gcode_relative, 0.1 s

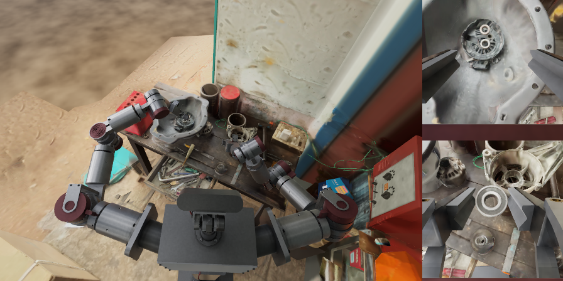R 468 -109 232, 68 -1 -74, -6 -100 -4, 40. L 616 181 252, 44 -20 -87, -43 -90 0, 82. Camera -188 5 1208, 56 0 -83, 3 -100 2

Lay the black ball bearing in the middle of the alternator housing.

T1 G91 G1 X25.4 Y-15.4 Z-3.7 A-0.9 B1.4 C0.1 S0.2
T2 G91 G1 X0.0 Y0.0 Z0.0 A0.0 B0.0 C0.0 S82.2
